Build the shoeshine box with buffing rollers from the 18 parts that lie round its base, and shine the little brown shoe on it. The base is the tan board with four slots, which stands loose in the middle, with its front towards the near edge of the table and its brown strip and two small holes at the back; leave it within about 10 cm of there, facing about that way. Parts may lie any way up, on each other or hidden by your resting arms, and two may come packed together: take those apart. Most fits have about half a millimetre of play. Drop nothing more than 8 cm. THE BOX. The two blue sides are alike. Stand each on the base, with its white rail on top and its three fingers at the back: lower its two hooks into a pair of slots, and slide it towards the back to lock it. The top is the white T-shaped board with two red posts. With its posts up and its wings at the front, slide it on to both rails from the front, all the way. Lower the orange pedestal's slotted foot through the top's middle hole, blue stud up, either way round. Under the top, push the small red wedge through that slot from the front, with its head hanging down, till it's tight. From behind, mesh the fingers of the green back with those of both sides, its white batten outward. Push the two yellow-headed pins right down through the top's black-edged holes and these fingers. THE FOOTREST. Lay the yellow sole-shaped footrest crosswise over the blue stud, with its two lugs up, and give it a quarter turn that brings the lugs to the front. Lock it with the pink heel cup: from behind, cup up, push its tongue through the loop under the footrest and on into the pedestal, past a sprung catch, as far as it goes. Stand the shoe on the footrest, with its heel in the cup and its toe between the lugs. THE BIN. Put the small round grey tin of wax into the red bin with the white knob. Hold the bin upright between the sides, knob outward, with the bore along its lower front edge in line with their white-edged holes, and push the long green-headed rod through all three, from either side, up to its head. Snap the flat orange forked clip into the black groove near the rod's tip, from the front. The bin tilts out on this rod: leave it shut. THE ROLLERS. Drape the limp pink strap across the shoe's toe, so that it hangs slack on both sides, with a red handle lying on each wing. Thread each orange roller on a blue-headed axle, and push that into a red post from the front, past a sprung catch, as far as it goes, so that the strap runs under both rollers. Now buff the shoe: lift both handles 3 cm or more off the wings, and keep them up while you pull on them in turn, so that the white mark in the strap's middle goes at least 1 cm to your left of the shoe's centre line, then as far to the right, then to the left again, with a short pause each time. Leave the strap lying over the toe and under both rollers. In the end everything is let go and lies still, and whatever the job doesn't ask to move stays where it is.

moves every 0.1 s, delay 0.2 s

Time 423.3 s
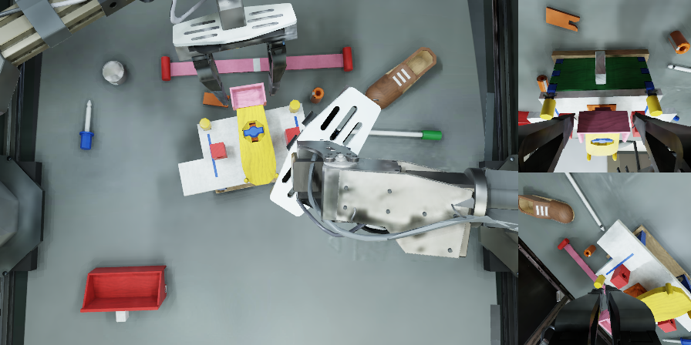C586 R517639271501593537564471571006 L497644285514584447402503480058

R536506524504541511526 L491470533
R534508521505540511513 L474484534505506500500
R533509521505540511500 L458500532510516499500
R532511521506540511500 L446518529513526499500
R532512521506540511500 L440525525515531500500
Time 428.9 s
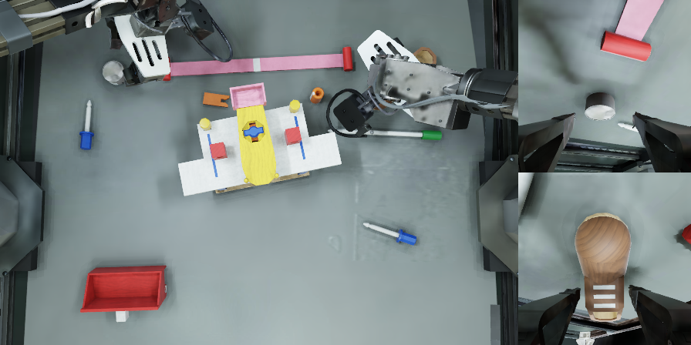C586 R562677307540586532559502420056 L440669304454586480464502593058

R500500499500500501460 L495500505
R500500500500500501464 L494501504
R500500500501500501464 L494500505
R500500500501500500464 L494501504
R500500499 L494500505
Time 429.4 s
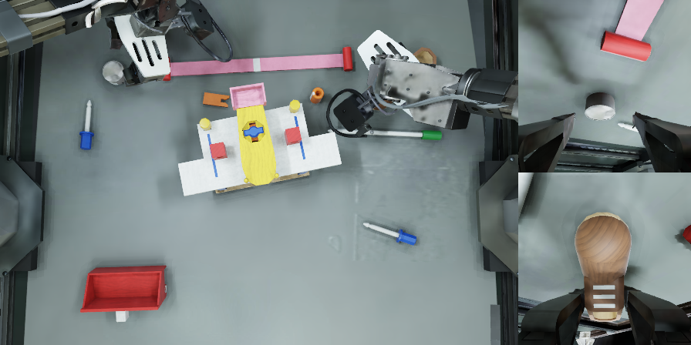C586 R562677307540586532560502420037 L440669304454586480464502593058

L494500504
R501485499 L494500505
R500470499500500501490 L495500504
R490452496502496505490 L495500504
R480442492503492508490 L495500503
R470439486504487511490 L495500503
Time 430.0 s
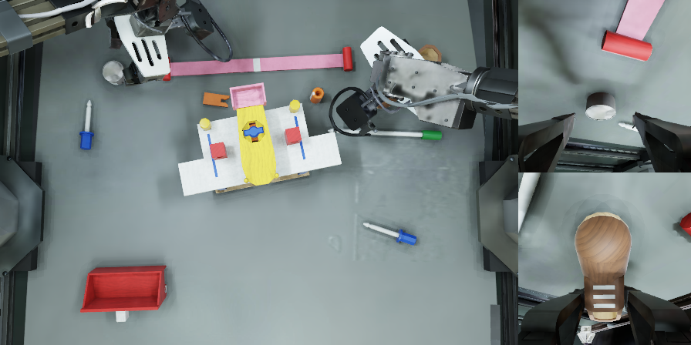C586 R562671307540586532560502420037 L440669304454586481464502593058

R464440483504484513490 L495500504
R458444480503480512490 L495500503
R454447479502478510490 L495500503
R449457477500476505490 L495500504
R445464474499475501490 L495501503
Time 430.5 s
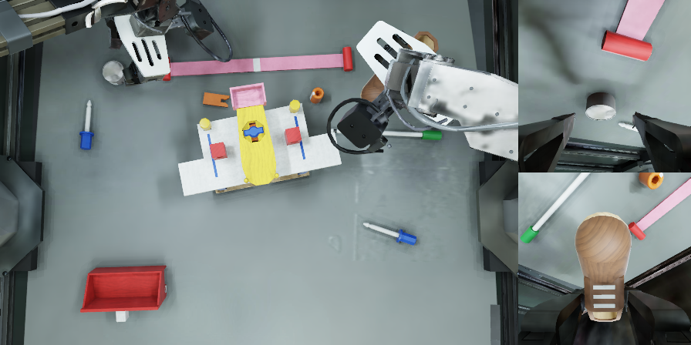C586 R548647300520588542575514435037 L440669304454586481464502593058

R443472472497473497490 L495500504
R441478471496472495490 L495500503
R440481471496473494490 L495500503
R439483471497474495490 L496500503
R438485470497475496490 L495500503
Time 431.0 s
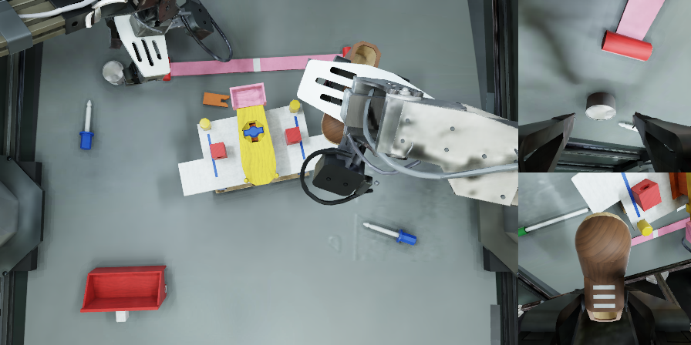C586 R525635288505590543595509470037 L440669304454586481464502593058

R438487470497476497490 L495500504
R445492473498480499490 L495500503
R453497476499484500490 L495500503
R470509484499491501490 L495500504
R484519491499495500490 L495500503
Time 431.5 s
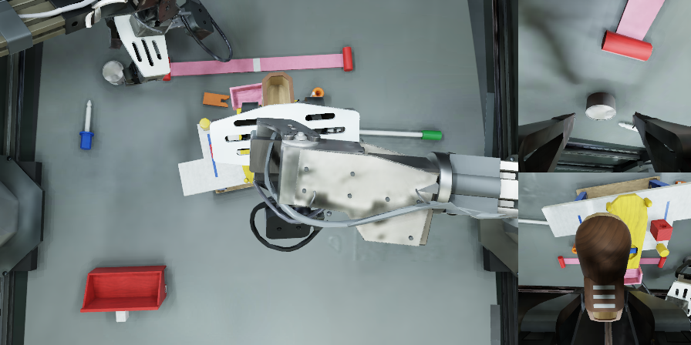C586 R500631275496592540600502505037 L440669304454586481464502593058

R492513496 L495500504
R497505498 L496500503
R500498499 L495500504
R500496500500500501490 L495500504
R500496500 L495500503
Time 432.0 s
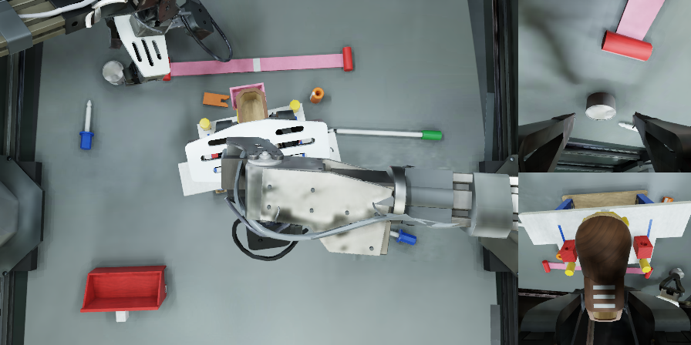C586 R494636272495592539599501511037 L440669304454586481464502593058

R500496500 L495500504
R500496499 L495500503
R500496500 L495500504
R499496499 L495500504
R499496500 L495500503
R499496500 L495500503
R500496500 L495500503
R499497499 L495500503
R499496499 L495500503
R499496499 L495500503
R499496500 L495500503
R499496500 L495500503
R500496500 L495500503
R499496500 L495500503
R499496500 L495500503
R499496500 L496500503
R499497500 L496500503
R499497500 L496500503
R499497499 L496499502
R499496499 L497500502
R499497500 L497500502
R499497500 L497500502
R499497500 L497499503
R499496500 L497500502
R501505502500500500490 L497499503
R502513503499500498490 L497500502
R501514503 L498500502
R502514504 L497499502
R500509506 L497500503
R499505509501500500490 L498500502
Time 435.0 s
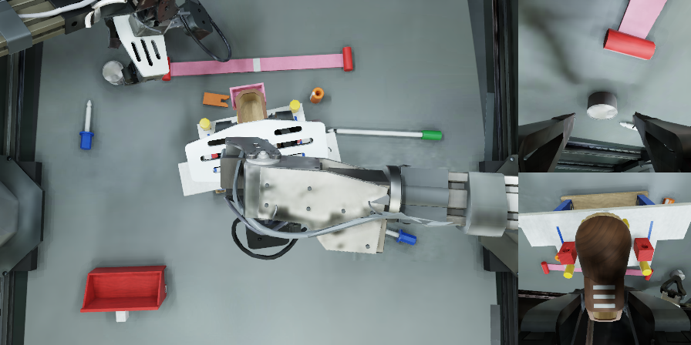C586 R494638272495592538599501511037 L439669304453586481464501593058

R499503510 L498499502
R499501510 L498499502
R500502511 L497500502
R499502510502500500490 L497500502
R500500508505500501490 L498499502
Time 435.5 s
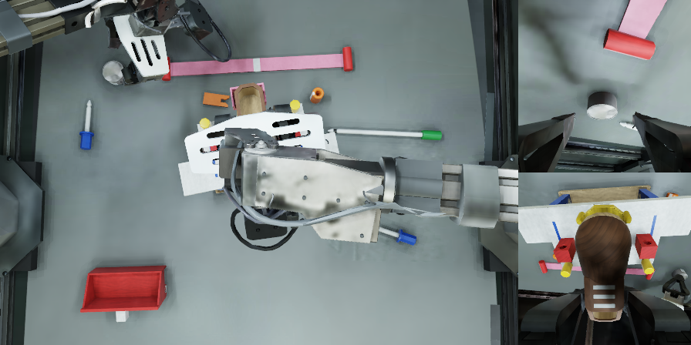C586 R494639275495592539599501512037 L439669304453586481464501593058

R502500505507501502490 L497500502
R503502501509501502490 L497500502
R504502499510500502490 L498500502
R502499496507499501490
R501498495504499501490 L499499502
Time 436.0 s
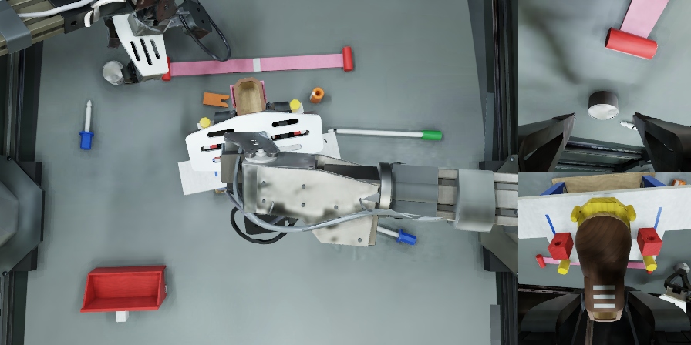C586 R493640277493588547599502511037 L439669305453586481464501593058

R500496495
R498494496501499502490
R499497497500499501490
R500501499500499500490
hold
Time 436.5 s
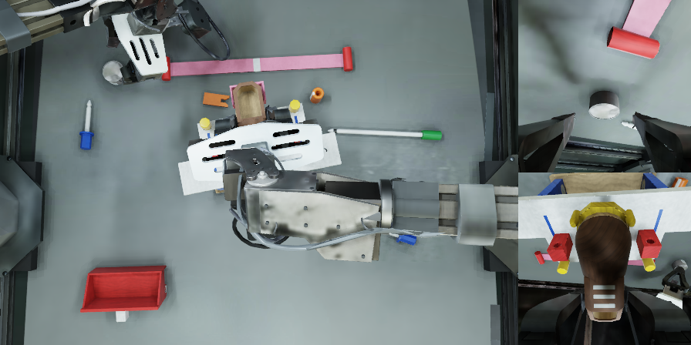C586 R493640276492586551599502512037 L438669305453586481464501593058

hold
hold
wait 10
R500498500 L497509497
R498495500500500502490 L494518494500501501500
R498495500 L491521493
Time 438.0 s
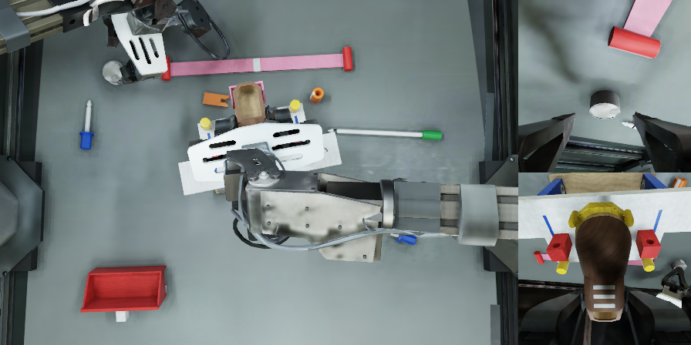C586 R493640276492586551599502513037 L438670305453586481464501593058

R499496501 L489519494
R499497500500500501514 L490517495
R499495500500500501512 L491516495
R499496501500500501511 L493512496498499502500
R499496501 L495508496498499502500
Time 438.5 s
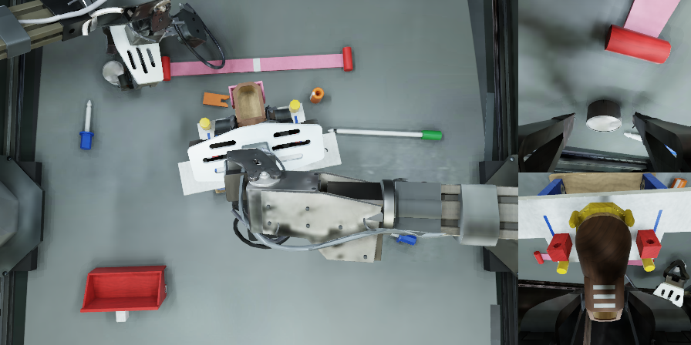C586 R493640276491586551599502513043 L436675304454587483466500594058

R500484494 L497505497
R501472487500500502500 L499503497499499501500
R501461480 L499503497499499501460
R501455476 L499503498499500501460
R516464479498500502500 L498503498499499501460
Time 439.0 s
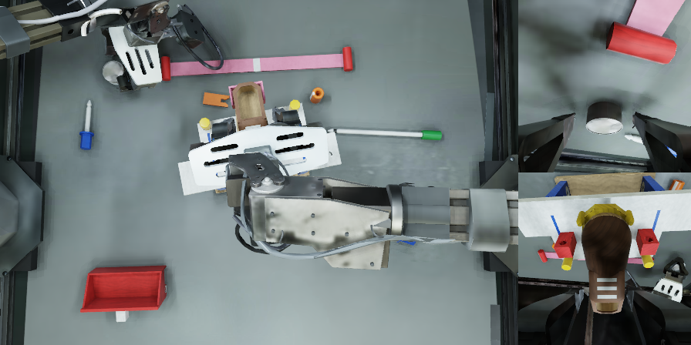C586 R494636274492586551599502513049 L435676304454587482465500594051

R530475483497500501500 L498503498499499502464
R539490490489503509500 L499490498500500501464
R542502494482506517500 L500477500500500500464
R529508495476510526500 L503469483502494499490
R518510497474514530500 L505468466504488498490
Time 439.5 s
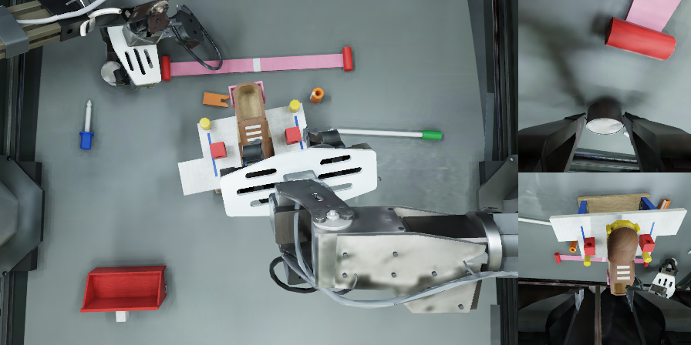C586 R504625265486589544599509513049 L435674303453586482465501594037

R507510494473517532460 L506480448506481497490
R502509493472519532460 L507490436507477496490
R499509493472521531465 L508496433507476495490
R499509495472523530485 L506498432506475495490
R498509495472524529500 L506499432505476495490
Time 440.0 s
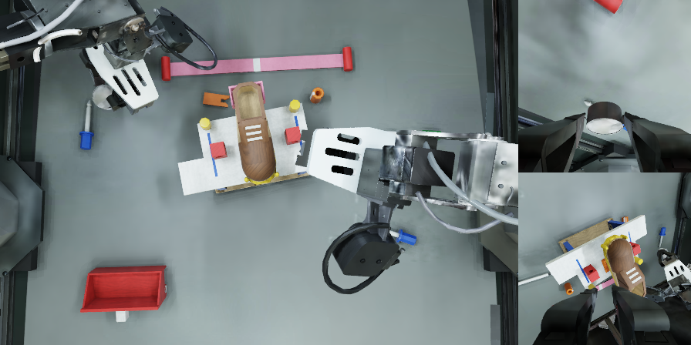C586 R511626263451586516584551480008 L437664287463591480441494581037

R498509496472525528500 L506499432504476495490
R498509496473527528500 L505499431502477495490
R498510495473529527500 L504499432501478495490
R498512495473529526500 L504499433499479495490
R499515493473527525500 L503499432498480496490
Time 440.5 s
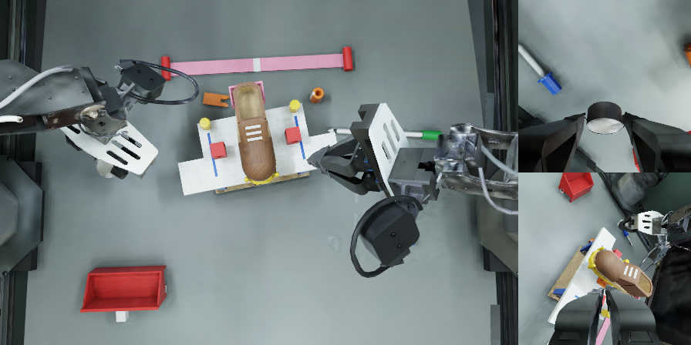C586 R512627262422561509541562433000 L440661259482596477414496551037

R500515493474526524500 L503499432496480498490
R500515493477525522500 L502499432494480499490
R502517492481527520500 L502499433492481501490
R503517493484530520500 L501500433491481503490
R502517493491534520500 L500506442492483506490
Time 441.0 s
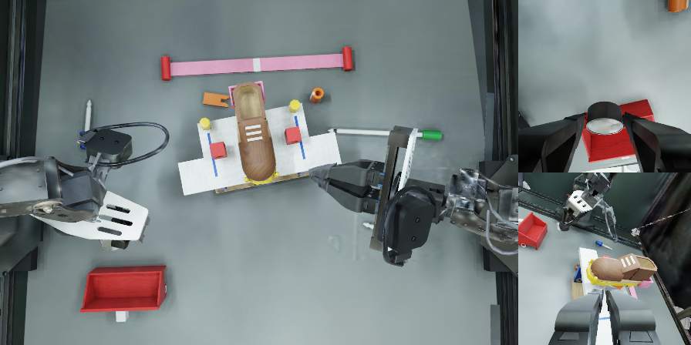C586 R514630260410535525488536407000 L443658231498596471402504519037

R501517492497536519500 L499511450493486507490
R497518493504538519500 L497520469495491506490
R495520492508539519500 L496528483497496505490
R489528495510540520500 L495524493499498505490
R484534496510541521500 L495517496500500504490
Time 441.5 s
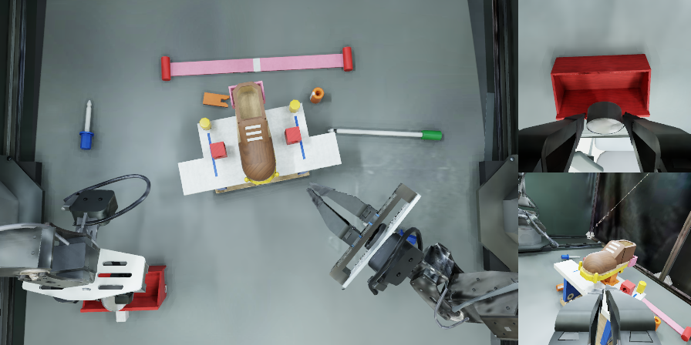C586 R516637256426512566436516425000 L445659211504592461400503498037

R476541499507533518500 L497508498500500503490
R470544499503525516500 L497504499500500502490
R472538503500517512500 L497504499
R478530504500512509500 L497505499
R487516503500506506500 L497507499500500503490
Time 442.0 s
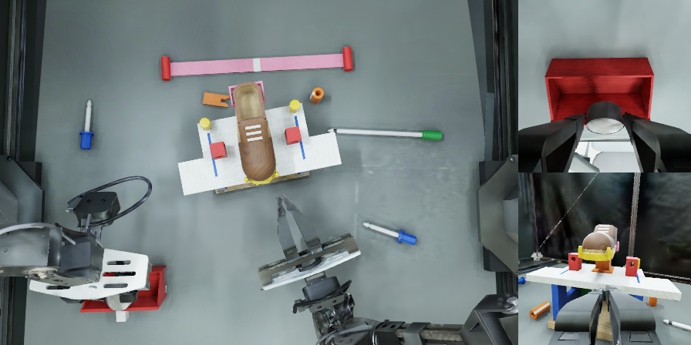C586 R508652253465490593406500465000 L446661211505592461400503496037

R494507502500503504500 L496507499500500503490
R498503501500501502500 L496507499500500503490
R499504501500500500500 L496507499500500503490
R499503501 L496507499500500504490
R499502501 L495507498500500504490
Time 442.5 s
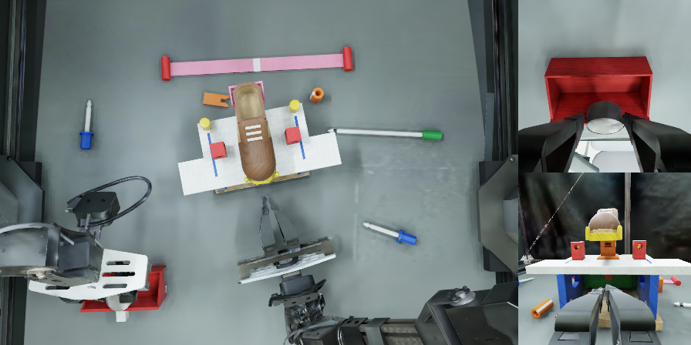C586 R504658253473489596404495472000 L446661211505592461400504496037

L497507499500500503490
R500502501 L497507499500500503490
R500502501 L497507499500500503490
R500502501 L496508499500500504490
R500502501 L497507499500500503490
R500502501 L497507498500500503490
R500502502 L497507499500500503490
R500502501 L496507499500500503490
R500502501 L497507499500500503490
R500502501 L496507499500500504490
R500502501 L496507499500500503490
R499501502 L497507499500500503490
R499501502 L497507499500500503490
L496507499500500503490
L496507499500500503490
L496507499500500503490
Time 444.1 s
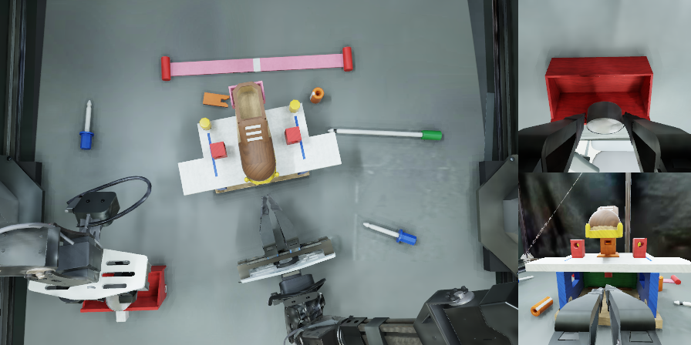C586 R504659253473489596404496472000 L446661211505592461400503496037

L496508499500500504490
L496508499500500504490
L497507499500500503490
L497506499
L497506499
L497506499
L497506499
R501501501 L493515500500500504490
R502502500 L490524501500500506490
R502502500 L490528502500500506490
R501501500 L493525504499500504490
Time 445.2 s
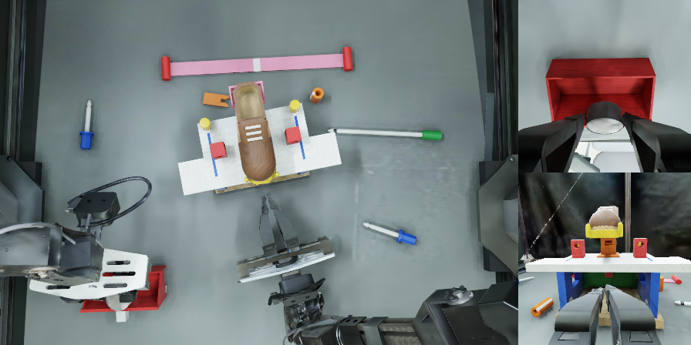C586 R504659253473489596404495472000 L445663210504592461400502496037

L495522504499499503490
R501499501 L495520503499499503490
L495517502499499503490
L495515502500499503490
L495512502500499503490
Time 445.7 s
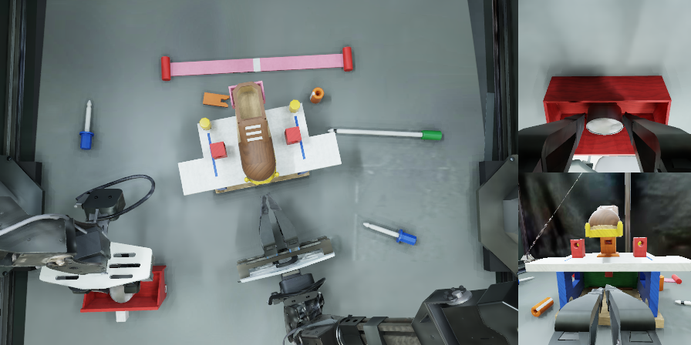C586 R504659253473489596404495472000 L444670212502591460400501497037

L496509501500500503490
L498505500
L500504500500500502490
L499504500500500501514
L500504500500500501512
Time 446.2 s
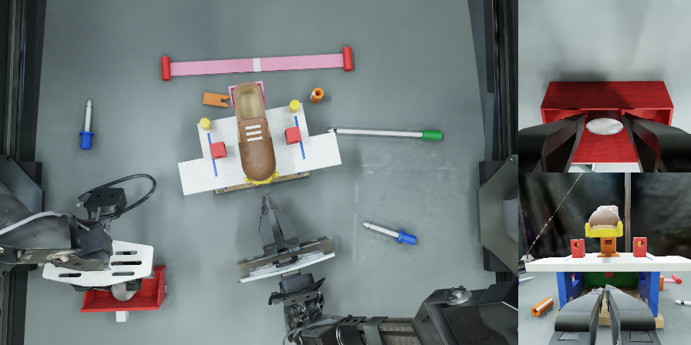C586 R504659253473489596404495472000 L444672212502591459400501496037

L499504500500500502511
L498504500
L498504500
L499504500
L498505500
L500504500
L499494498
L498484496
R499501507 L505470499501499500500
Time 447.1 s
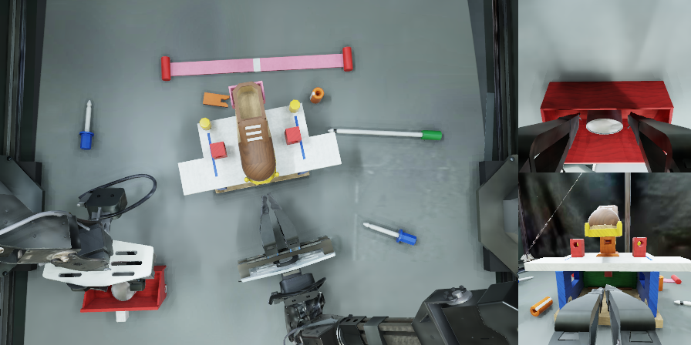C586 R504659253473489595404495472000 L444671212502591459400501497048

R499504516 L510462504502499498500
R497502520 L524468520506498494500
R495498521499500502500 L535478535508497490500
R495498519 L543485545510496489500
R495498516 L545487548511496490500
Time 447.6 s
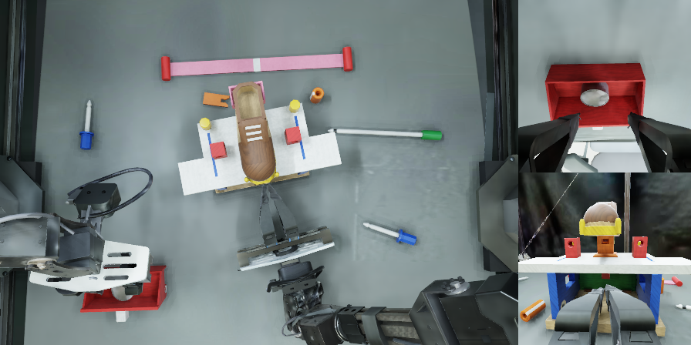C586 R504659258473489596404496473000 L448659215507593463400506495048

R496500517 L545488547512497491460
R495500516 L545488547512498491460
R496501511 L545487548513499492465
R498501505 L545487548514500492485
R498503499 L544487546514501493500
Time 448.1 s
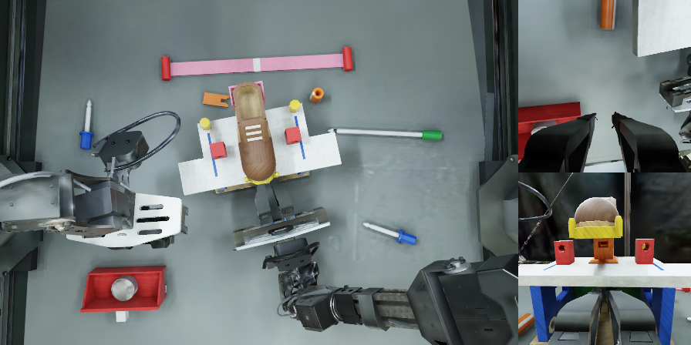C586 R503659266474489596404495473000 L467652235524595479403523492007

R497504496500498500500 L543488545513501493500
R497504496 L536495537511501495500
R497504496 L529503530509500496500
R498505497 L517515517505501498500
R498504497 L508523509
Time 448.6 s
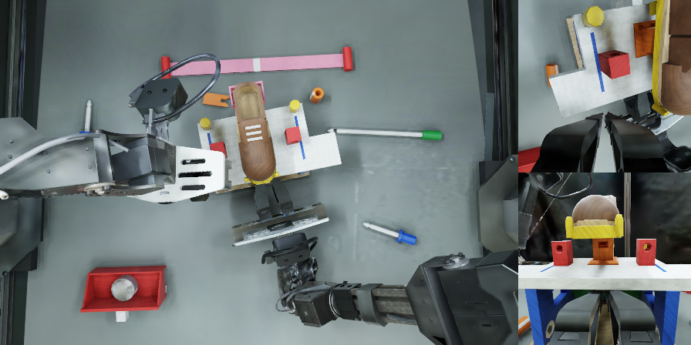C586 R502659267474489596404495473000 L483647253534594496406533497000

R498504497 L503519503
R499505497 L500513501
R498504497 L502503501
R498504497 L503498501500500500500
R498504497 L503499501
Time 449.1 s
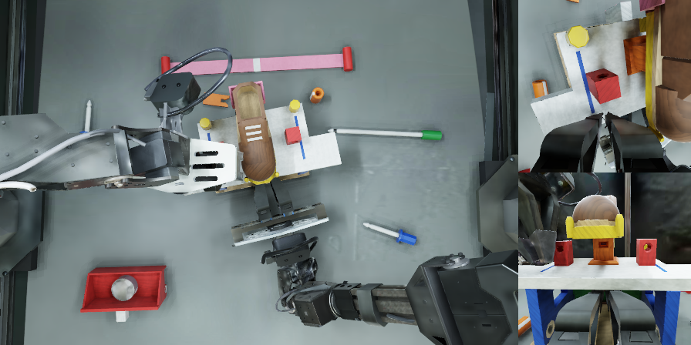C586 R502659267473489596404495473000 L486651256536593499407536499000

R499505497 L504500501
R499505497 L504499502
R498504497 L504499501
R498504497 L504499502
R499505497 L504499502
R498504497 L504500501
R498504497 L504499502
R498504497 L504499502
R498505497 L504499502
R498504497 L504499501
R499504497 L504499501
R499504497 L504500501
R499504498 L504499501
R499504497 L504499501
R499504498 L504499501
R499504498 L503500501
R499503498 L503501501
R499503498
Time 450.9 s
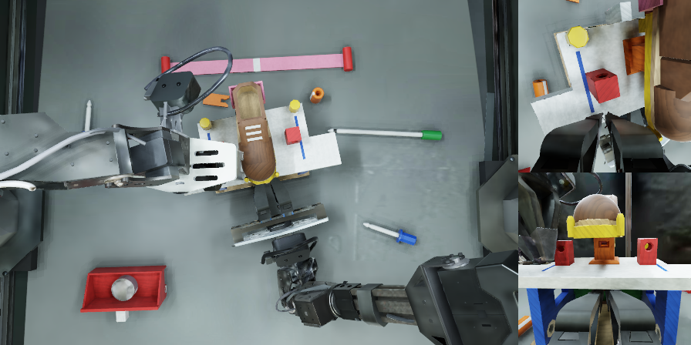C586 R502659266473489596404495472000 L486650256536593499407536499000

R499503498
R499504498
R499503498
R499503498
R499503498
R499504498
R498505501 L498508501
R496507503501500499500 L496514503501499501500
R497507504 L490520502500499505500
R498505502 L484523498499500508500
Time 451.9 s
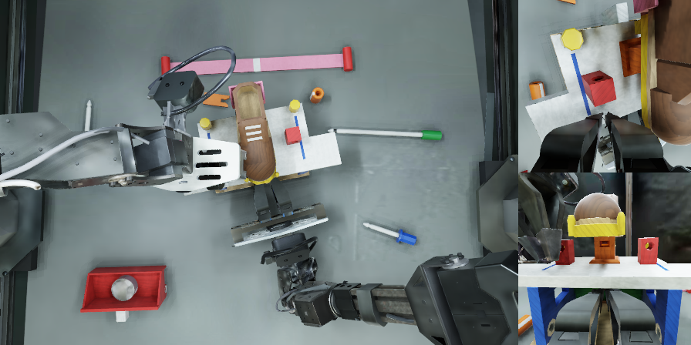C586 R502659266472489595404495472000 L487651257536593499407536499000

R500501502 L480524496498500510500
R500498501500500501500 L476528496498500512500
L473532495497500513500
L468537494497501516500
L468537494497501516500
L469536494497501515500
L470536494497501515500
L470536494497501515500
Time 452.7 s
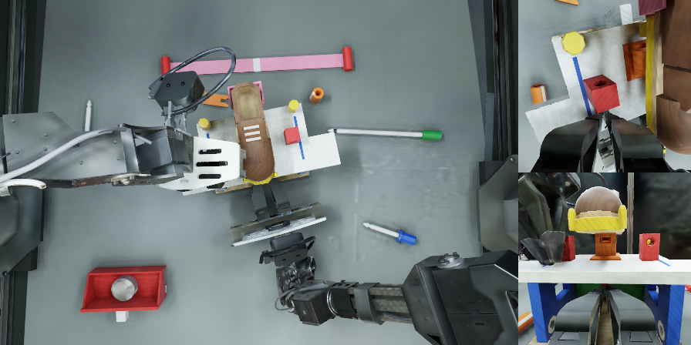C586 R501660267472488595404495471000 L487653257536593500407536499000

L470535495498501515500
L470535494498501514500
L470536494498500515500
L470536494498500515500
L470536494498501515500
L470536494497501515500
L470536494497500515500
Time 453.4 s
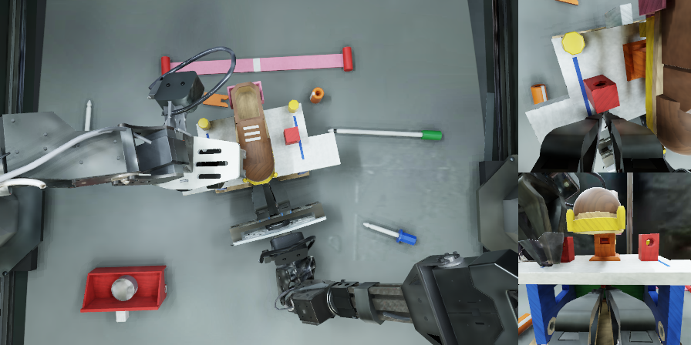C586 R501660267472488595404495472000 L487653257535594499406535499000

R499500503 L470536494497501515500
R498499506499500499500 L470536494497501515500
R498499508 L470536494498501514500
R498500507 L471536494498501514500
R499501507 L471535494498501514500
R501501508500501499500 L470536494498501514500
R502500511500503499500 L470536494498501514500
R503500515500504499500 L470536495498500514500
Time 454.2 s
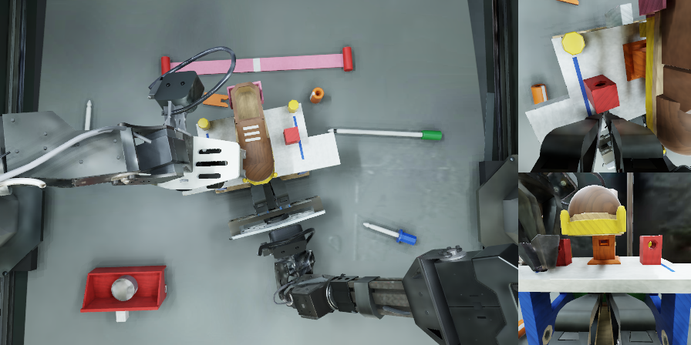C586 R501659269472489595404495472000 L487653257535594499406535499000

R504500518500505499500 L470536494498501514500
R505500521500505499500 L470536494498501515500
R506500523500506499500 L471535494498501514500
R507499526500507500500 L470536495498500514500
R507499529500508500500 L470536494498501514500
R509500532500508500500 L470536494498501514500
R508500532500508500500 L471535494498500514500
R508499532500508500500 L470536494498501515500
R509500530500508499500 L470536494497501515500
R509500530500508499500 L471536494497501514500
R508499531500508500500 L471536493497501514500
R509500530500508500500 L470536494498501515500
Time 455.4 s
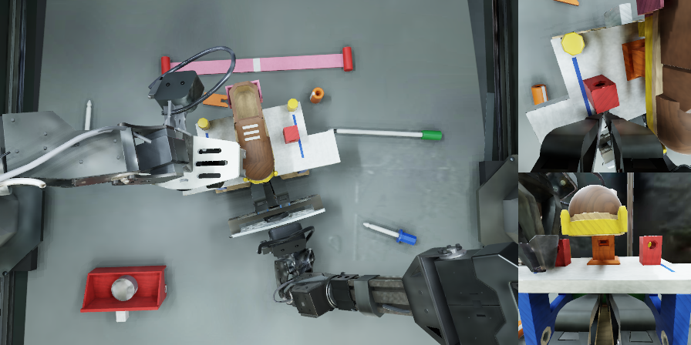C586 R501659270472489595404495472000 L487653257535594499406535499000

R509499530500508500500 L470536493498501515500
R508499530500508500500 L471536493498501514500
R509500530500508499500 L470536494498501514500
R502502509500502499500 L475535492498501512500
R496504488499497499500 L480534489498501510500
R498505477499496499500 L480534489498501510500
R500507466499496499500 L478534490498501511500
R503507457499496499500 L492515495499500504500
R505506453500496499500 L507496500500500497500
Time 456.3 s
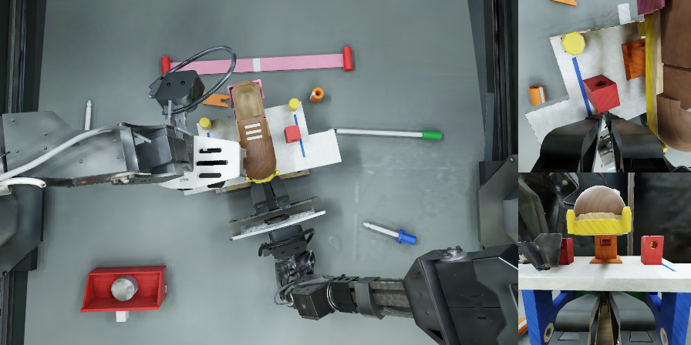C586 R501660268471489595404495471000 L487653257536593500407536499000

R510491458499496499500 L504485500
R513475463498495499500 L501475499
R517460479495488496535 L485472495500499502500
R520453494494481492535 L470473494500498502500
R525466507492473486525 L453484485499498504533
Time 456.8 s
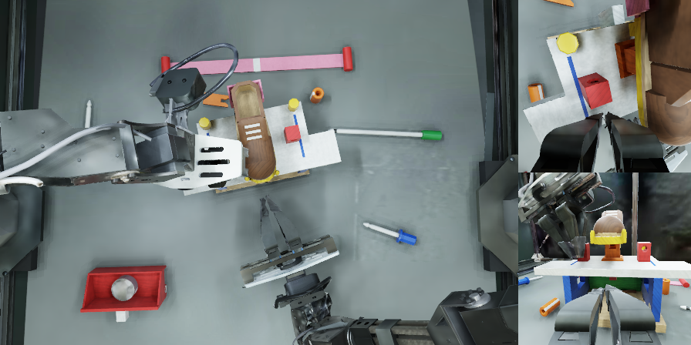C586 R504654251464492593407495464005 L487649257536593499407536499000

R530481513491469480506 L441497476498498507533
R537497513489466478500 L441506462499498512523
R542503514487465478500 L445509452500499515505
R547509516486466480500 L450512443504502518500
R551511516486469482500 L453513440507504519500
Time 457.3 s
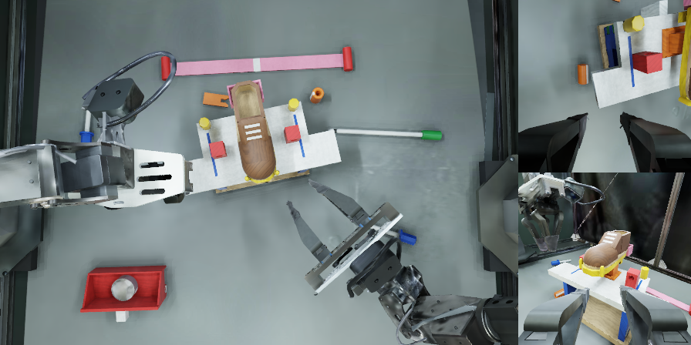C586 R516641256430516569430504428034 L468644250528596500404528494032

R553512517489474485500 L456511440511506518500
R553513516492478486500 L458509441514507516500
R554514517498486486500 L458509443519508514500
R554515518504493484500 L459507443522510511500
R552513516507495483500 L459507443525510506500
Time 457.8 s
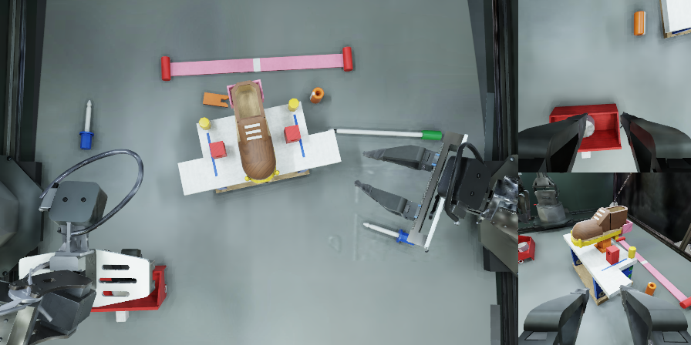C586 R536641265414540532464498407034 L450647224505599513400505501032

R551511516508495483500 L460507445527510502500
R550509518508494478500 L477511448528504497500
R549507517505493475500 L493515450528498493500
R542509516496495469500 L517522472519491493500
R537512514489497464500 L534527491510487495500
